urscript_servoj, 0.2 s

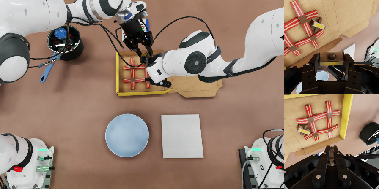R joints 20 17 30 -126 -87 169 -45, 379 7 173, 46 41 -79, -3 89 45, 12. L joints -34 32 -6 -95 -38 114 -3, 419 11 180, -45 -42 -78, -15 -83 54, 52. Camera -108 16 1032, 36 1 -93, 0 -100 -1
servoj([0.3469, 0.3039, 0.5265, -2.1957, -1.5180, 2.9500, -0.7938]) # right
rq_move(221) # right
servoj([-0.5940, 0.5507, -0.1126, -1.6585, -0.6681, 1.9942, -0.0503]) # left
rq_move(104) # left

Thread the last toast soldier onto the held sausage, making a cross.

servoj([0.3431, 0.3229, 0.5132, -2.1584, -1.5318, 2.9344, -0.8006]) # right
rq_move(255) # right
servoj([-0.6016, 0.5511, -0.1164, -1.6646, -0.6605, 1.9715, -0.0639]) # left
rq_move(222) # left
